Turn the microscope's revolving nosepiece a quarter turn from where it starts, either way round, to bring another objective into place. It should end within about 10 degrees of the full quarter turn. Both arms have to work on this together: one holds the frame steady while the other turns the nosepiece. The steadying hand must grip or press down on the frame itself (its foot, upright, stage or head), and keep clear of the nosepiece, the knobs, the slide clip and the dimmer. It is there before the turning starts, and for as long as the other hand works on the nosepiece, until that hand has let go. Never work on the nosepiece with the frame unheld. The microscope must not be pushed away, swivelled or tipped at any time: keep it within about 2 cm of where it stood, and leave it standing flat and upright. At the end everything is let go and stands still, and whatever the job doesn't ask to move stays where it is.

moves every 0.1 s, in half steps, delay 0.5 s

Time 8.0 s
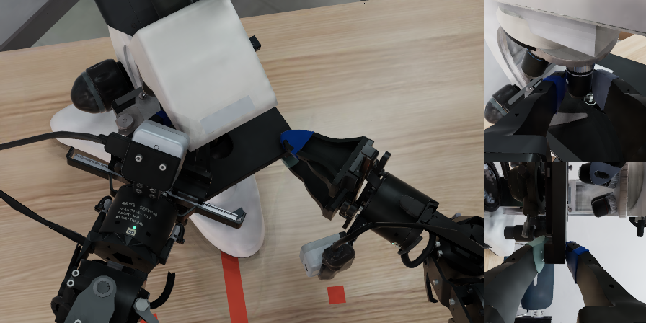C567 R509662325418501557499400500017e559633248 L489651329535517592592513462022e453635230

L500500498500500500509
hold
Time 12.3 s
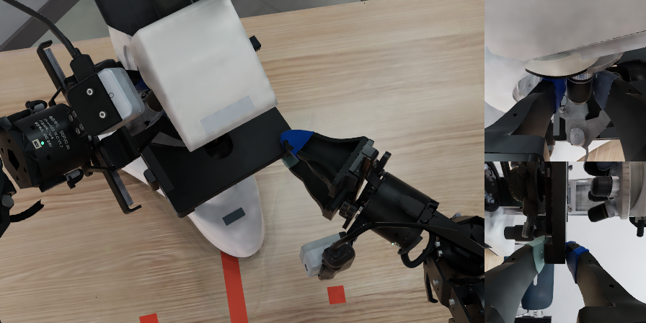C567 R509662325418501557499400500017e559633248 L485649332574536557547533418023e444617250

L498502500500500500511
L504488503501500492500
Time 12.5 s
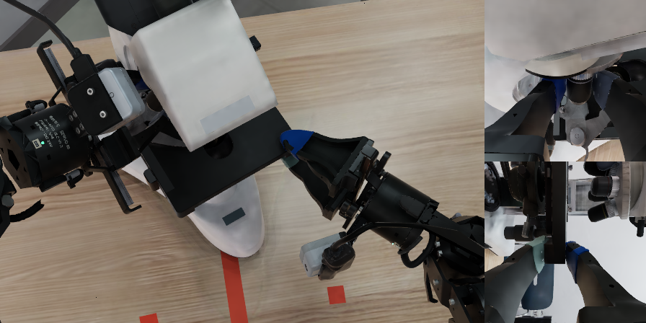C567 R509662325418501557499400500017e559633248 L485649332574537557547533418023e444617250

L502492502
L502494502
L502494500
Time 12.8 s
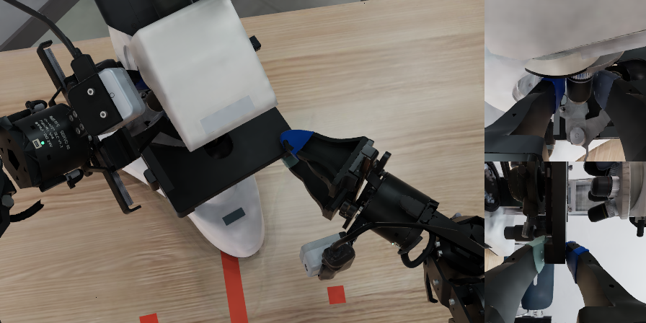C567 R509662325418501557499400500017e559633248 L484651332572541557545534418034e444617250

L487490490
L475484480
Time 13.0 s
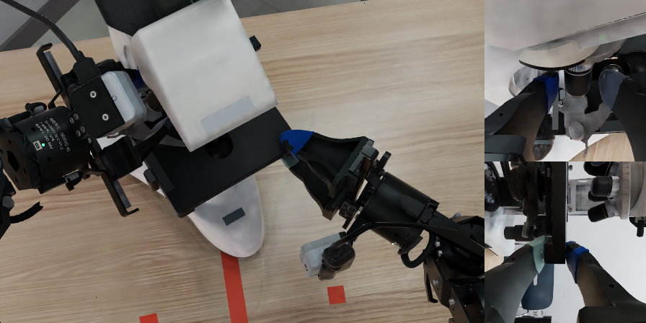C567 R509662325418501557499400500017e559633248 L484651332572540557546534418035e444617250

L458480468500494500500
L453478461500490502500
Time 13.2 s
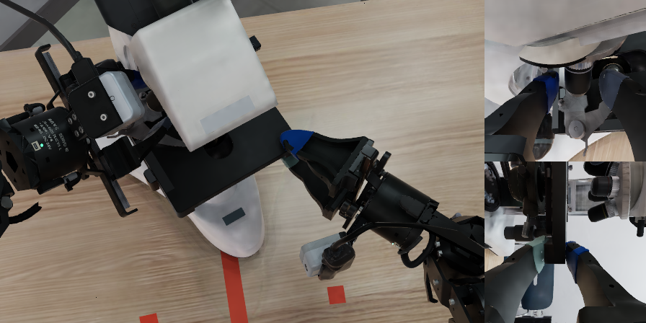C567 R509662325418501557499400500017e559633248 L483651332572539557546534418035e444617250

R498500500500498500522 L463472460502492500500e443480449
R498500500500498500522 L469468463502494500500e446470456
